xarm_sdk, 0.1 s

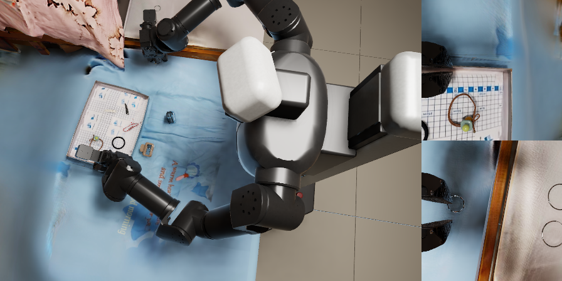R 470 -367 108, 4 -21 -98, -98 -20 0, 26. L 634 122 88, 64 -4 -77, -7 -100 -1, 3. Camera 137 279 1263, 4 -26 -96, -99 -16 0
right.set_servo_cartesian([469.6, -366.5, 107.5, -180.0, -12.5, -78.5])
right.set_gripper_position(236)
left.set_servo_cartesian([634.4, 121.6, 88.3, -179.4, -40.0, -4.5])
left.set_gripper_position(29)

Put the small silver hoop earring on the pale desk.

right.set_servo_cartesian([471.5, -370.0, 110.2, -179.5, -12.7, -66.1])
right.set_gripper_position(235)
left.set_servo_cartesian([634.4, 121.5, 88.4, -179.5, -40.1, -4.4])
left.set_gripper_position(0)
